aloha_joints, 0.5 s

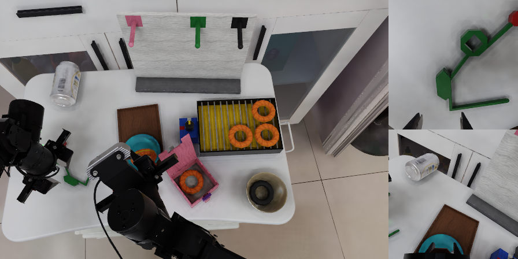R joints 65 108 93 -7 34 2, 336 145 194, 83 41 -38, 51 -83 21, 16. L joints 4 97 87 -71 -2 -58, 325 327 68, -1 0 -100, 90 -43 -1, 35. Camera 158 12 761, 38 0 -93, 1 -100 0
[0.071, 1.693, 1.527, -1.237, -0.029, -1.021, 0.40, 1.142, 1.879, 1.631, -0.126, 0.596, 0.042, 0.18]

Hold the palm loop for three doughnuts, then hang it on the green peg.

[0.071, 1.693, 1.527, -1.237, -0.029, -1.021, 0.39, 1.132, 1.884, 1.602, -0.099, 0.584, 0.046, 0.00]
